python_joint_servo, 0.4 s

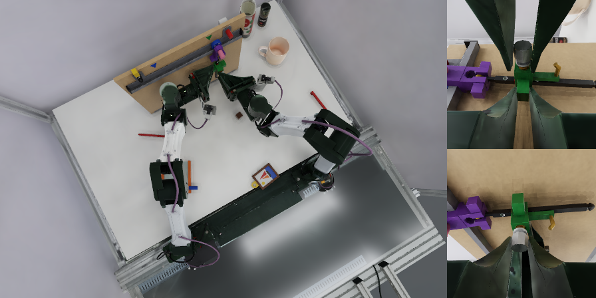R joints 26 109 46 62 26 99, 478 -122 179, 100 0 -1, 0 14 -99, 19. L joints -26 142 105 38 65 89, 516 -97 178, 0 -100 0, 0 0 -100, 14. Camera 166 55 958, 10 -6 -99, -49 -87 1
right.servo_j([0.454, 1.894, 0.794, 1.074, 0.449, 1.725])
right.gripper.move(0.019)
left.servo_j([-0.455, 2.480, 1.836, 0.657, 1.129, 1.559])
left.gripper.move(0.014)

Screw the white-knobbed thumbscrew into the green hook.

right.servo_j([0.448, 1.939, 0.789, 1.109, 0.443, 1.971])
right.gripper.move(0.034)
left.servo_j([-0.452, 2.484, 1.841, 0.659, 1.139, 1.556])
left.gripper.move(0.000)
